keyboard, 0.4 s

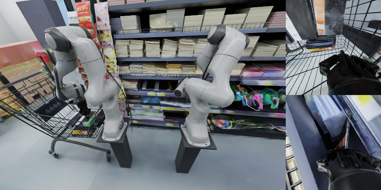R 471 613 1009, 57 23 79, -44 90 5, 22. L -543 690 638, 19 92 -35, 93 -28 -23, 1. Camera 689, -3 58 81, 100 6 0

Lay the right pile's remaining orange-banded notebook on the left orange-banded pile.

R> d4 f4 s1 e1 j4 x1
